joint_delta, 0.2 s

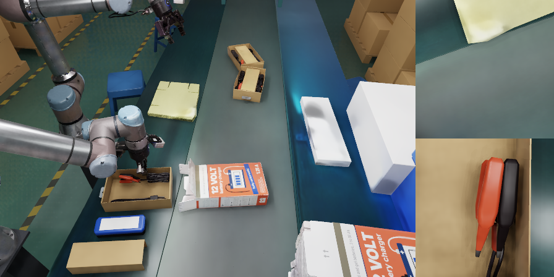R joints 115 -71 108 -127 -89 14, 441 52 71, 0 0 -100, -21 98 0, 5. L joints 107 -95 93 -112 -107 34, 509 512 423, 47 -17 -87, 35 94 0, 87. Camera 789 -594 961, -10 70 -71, 99 14 0

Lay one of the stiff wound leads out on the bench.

R500504502495500500499 L500500500500500500501
